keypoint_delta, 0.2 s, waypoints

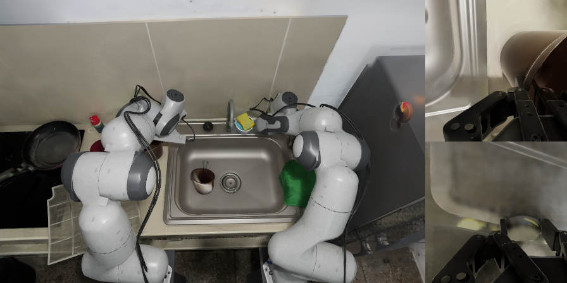R 284 1179 812, -10 94 32, -95 0 -30, 48. L -254 1077 633, -32 95 -1, -95 -33 -2, 10. Camera 1208, -1 87 50, 100 1 0

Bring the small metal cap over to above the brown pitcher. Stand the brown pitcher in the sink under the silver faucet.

R504477491461501488536501512 L502477499508504501491498500
